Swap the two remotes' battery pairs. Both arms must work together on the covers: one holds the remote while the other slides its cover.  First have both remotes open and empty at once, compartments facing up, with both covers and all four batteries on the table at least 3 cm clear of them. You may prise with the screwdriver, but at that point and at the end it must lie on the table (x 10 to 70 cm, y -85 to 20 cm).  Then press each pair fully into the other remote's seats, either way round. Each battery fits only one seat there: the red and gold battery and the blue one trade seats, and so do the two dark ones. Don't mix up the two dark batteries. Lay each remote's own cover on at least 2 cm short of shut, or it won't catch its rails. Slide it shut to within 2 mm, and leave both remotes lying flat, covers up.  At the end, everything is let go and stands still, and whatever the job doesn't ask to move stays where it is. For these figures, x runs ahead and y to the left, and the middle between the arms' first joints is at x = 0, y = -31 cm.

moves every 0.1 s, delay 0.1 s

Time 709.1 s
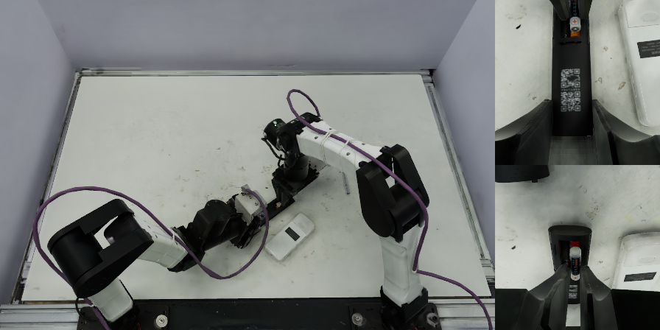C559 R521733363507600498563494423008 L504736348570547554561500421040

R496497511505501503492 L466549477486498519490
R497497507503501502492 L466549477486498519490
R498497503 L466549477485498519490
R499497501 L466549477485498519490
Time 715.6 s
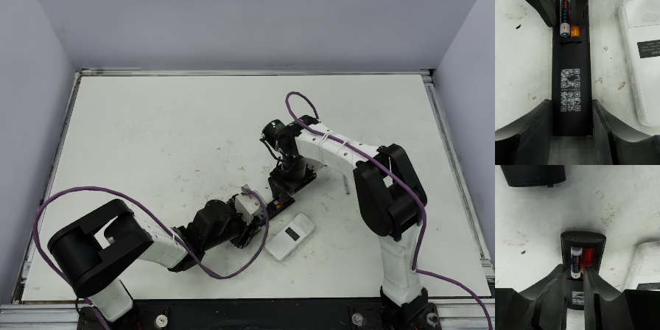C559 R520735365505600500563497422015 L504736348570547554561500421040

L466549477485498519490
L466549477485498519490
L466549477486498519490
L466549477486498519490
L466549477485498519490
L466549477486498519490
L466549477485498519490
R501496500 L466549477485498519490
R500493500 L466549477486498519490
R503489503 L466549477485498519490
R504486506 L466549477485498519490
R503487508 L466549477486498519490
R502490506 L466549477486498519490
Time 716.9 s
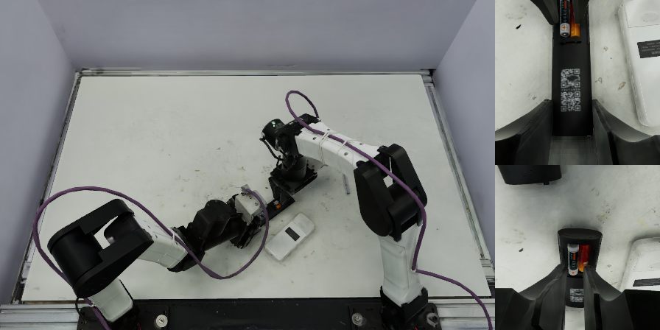C559 R520734365506600499563496422015 L504736348570547554561500421040

R503493505 L466549477485498519490
R503494505 L466549477486498519490
R502494505 L466549477486498519490
R502494506 L466549477485498519490
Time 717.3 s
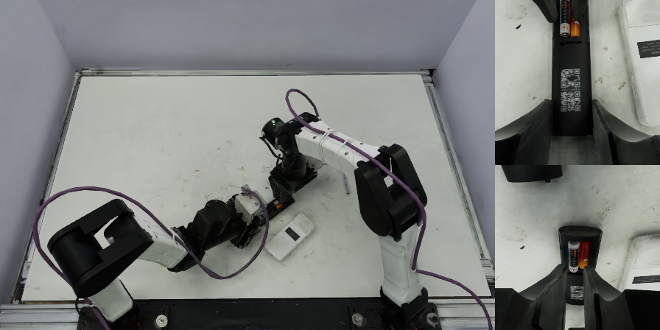C559 R520733364506600499563495422015 L504736348570547554561500421040

R502494505 L466549477485498519490
R501495504 L466549477485498519490
R500497501 L466549477486498519490
R499497500 L466549477486498519490
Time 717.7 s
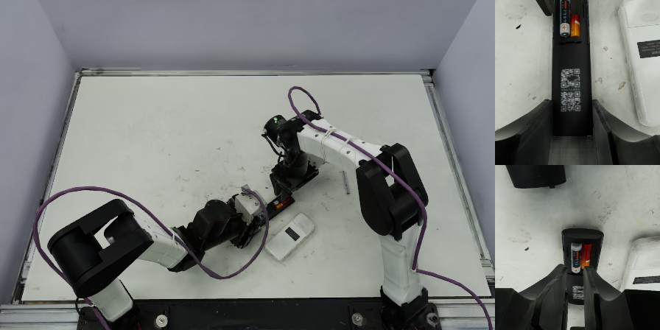C559 R521733366506600499562496422015 L504736348570547554561500421040

R499497500 L466549477486498519490
R499497500 L466549477486498519490
R499497500 L466549477485498519490
R499497500 L466549477485498519490
R499497500 L466549477486498519490
R499497500 L466549477486498519490
R499498500 L466549477486498519490
R499498500 L466549477486498519490
R499498500 L466549477485498519490
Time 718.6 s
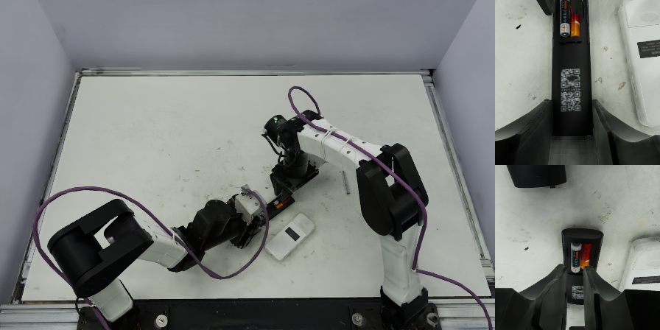C559 R521732366506600500563496422015 L504736348570547554561500421040

L466549477486498519490
L466549477485498519490
L466549477485498519490
L466549477485498519490
R500501502500500500484 L466549477485498519490
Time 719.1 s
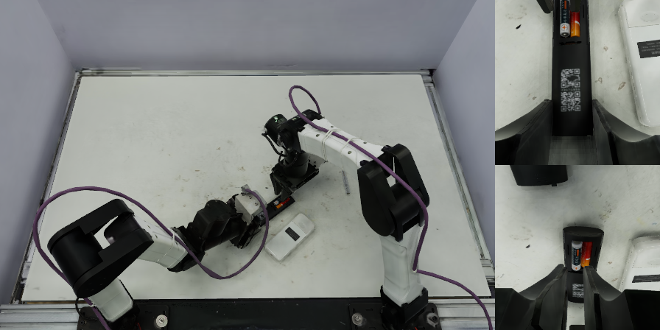C559 R521732366505600500563497422015 L504736348570547554561500421040

R500501503500500500484 L466549477486498519490
R500501503500500500492 L466549477485498519490
R499501502 L466549477485498519490
R500502500 L466549477486498519490
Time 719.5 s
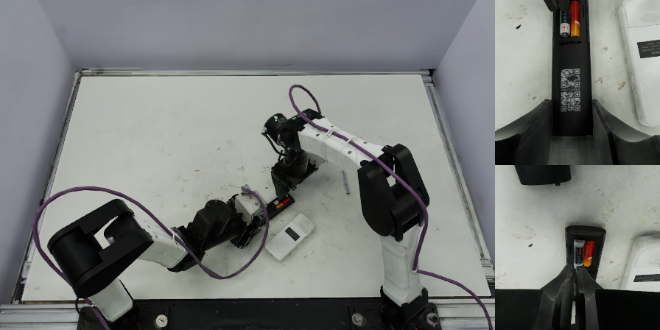C559 R521731366505600501563498422000 L504736348570547554561500421040

R501503500 L466549477485498519490
R501503500 L466549477485498519490
R501503500 L466549477486498519490
R501503499 L466549477486498519490
R501503499 L466549477486498519490
R501503499 L466549477486498519490
R501503500 L466549477485498519490
R501503499 L466549477485498519490
R501503500 L466549477486498519490
R501503500 L466549477485498519490
R501503500 L466549477486498519490
R500503500 L466549477486498519490
R500503500 L466549477485498519490
L466549477485498519490
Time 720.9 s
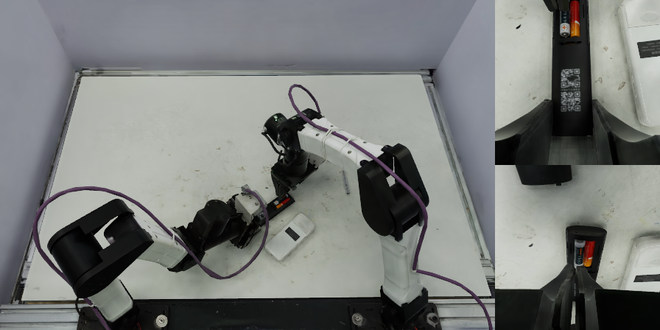C559 R521732366505600500563497423000 L504736348570547554561500421040

L466549477486498519490
L466549477486498519490
L466549477486498519490
R501506499498500499500 L466549477485498519490
R502512498497500498500 L466549477485498519490
R506522497496500495500 L466549477485498519490
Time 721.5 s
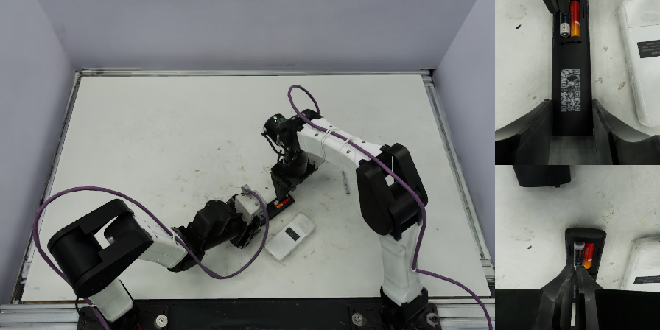C559 R521733366506600500563496423000 L504736348570547554561500421040

R509526496496500494500 L466549477486498519490
R510524496497500494500 L466549477486498519490
R512528495497500492500 L466549477485498519490
R514532495497500491500 L466549477486498519490
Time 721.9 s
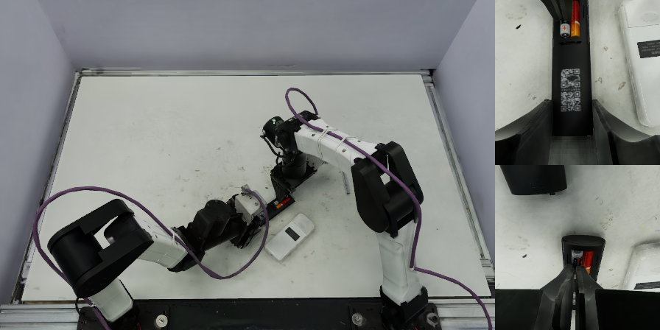C559 R521735366507600497563493423000 L504736348570547554561500421040

R516535494496500490500 L466549477486498519490
R517537493496500489500 L466549477485498519490
R519538493496500489500 L466549477485498519490
R520539493496500488500 L466549477486498519490
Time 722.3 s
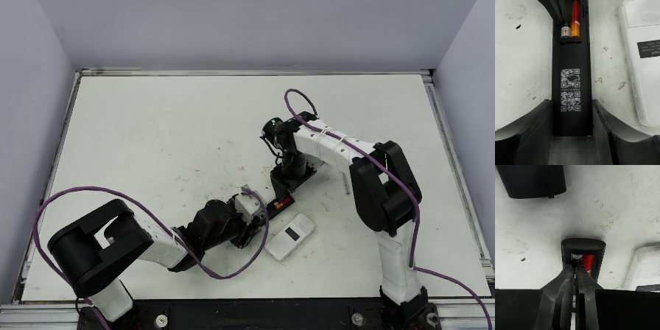C559 R521736366507600496563493423000 L504736348570547554561500421040

R521541492496500487500 L466549477486498519490
R523543491496500486500 L466549477485498519490
R523543490496500486500 L466549477485498519490
R523543490496500486500 L466549477486498519490
R523542490496500486500 L466549477486498519490
R523542491496500487500 L466549477485498519490
R522542491496500487500 L466549477486498519490
R522542491496500487500 L466549477486498519490
R522541492496500487500 L466549477486498519490
R522542491496500487500 L466549477485498519490
R523542491496500487500 L466549477486498519490
R523542491496500486500 L466549477486498519490
R522541492496500487500 L466549477486498519490
R517530494497500490500 L466549477485498519490
R512520494498500493500 L466549477485498519490
R506509496499500497500 L466549477486498519490
R500498499501500500500 L466549477486498519490
R500492500 L466549477485498519490
R500485499 L466549477485498519490
R500479499 L466549477486498519490
R500473500 L466549477486498519490
R508479512503499501522 L466549477486498519490
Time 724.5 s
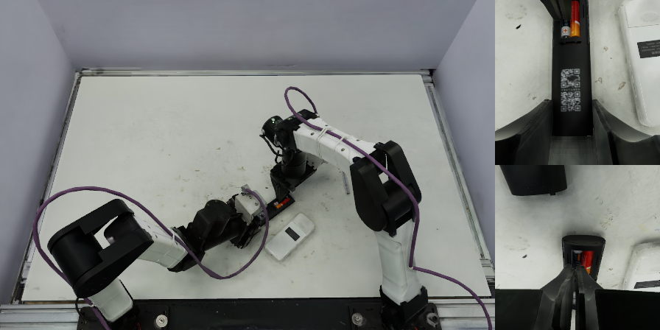C559 R521734366508600496563492423000 L504736348570547554561500421040

R516486524504499501522 L466549477485498519490
R522492531505498501519 L466549477486498519490
R524497535506498501523 L466549477486498519490
R521503531505496500522 L466549477485498519490
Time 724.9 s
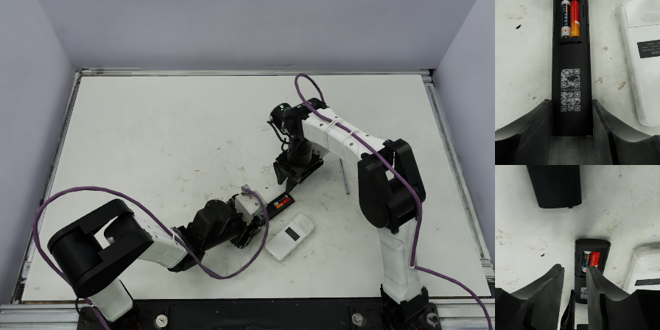C559 R526729375505600500562497422028 L504736348570547554561500421040

R516506527504496500515 L466549477486498519490
R512505525505496500500 L466549477486498519490
R508503522505496500500 L466549477486498519490
R506504518505497500509 L466549477485498519490
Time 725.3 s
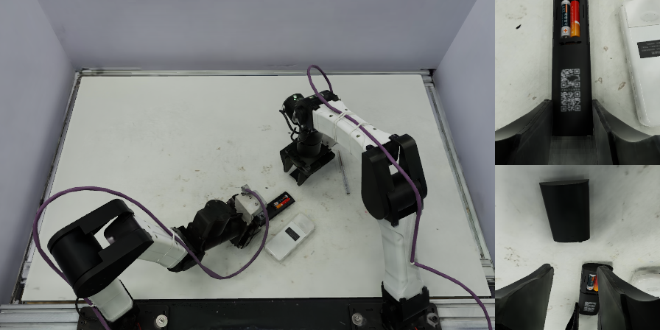C559 R531731381505600502564498423043 L504736348570547554561500421040

R504506516505497500509 L466549477485498519490
R504508513504498500507 L466549477486498519490
R504508512504499500500 L466549477486498519490
R504509512503499500500 L466549477486498519490
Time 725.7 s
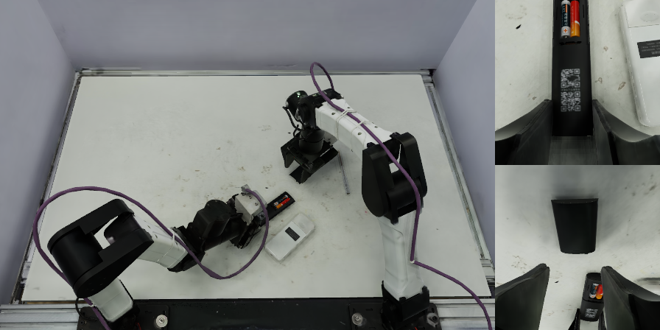C559 R532732383504600504565500424051 L504736348570547554561500421040

R505509511503499500500 L466549477486498519490
R504510510 L466549477486498519490
R503507509 L466549477486498519490
R501504506 L466549477486498519490
